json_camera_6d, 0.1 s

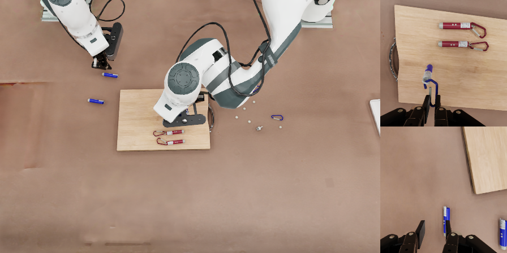R -301 -237 1086, 11 31 95, -18 94 -29, 34. L -24 -81 979, -4 8 100, -100 8 -5, 12. Camera 1030, 0 -32 -95
{"right": {"position": [-0.301, -0.237, 1.086], "rotation": [0.978, 0.137, -0.155, -0.177, 0.941, -0.287], "gripper": 0.034}, "left": {"position": [-0.024, -0.081, 0.979], "rotation": [0.080, 0.994, -0.076, -0.996, 0.077, -0.048], "gripper": 0.012}}

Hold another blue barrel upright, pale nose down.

{"right": {"position": [-0.301, -0.215, 1.091], "rotation": [0.978, 0.201, -0.057, -0.209, 0.929, -0.304], "gripper": 0.034}, "left": {"position": [-0.013, -0.074, 0.982], "rotation": [0.315, 0.945, -0.090, -0.947, 0.306, -0.102], "gripper": 0.000}}
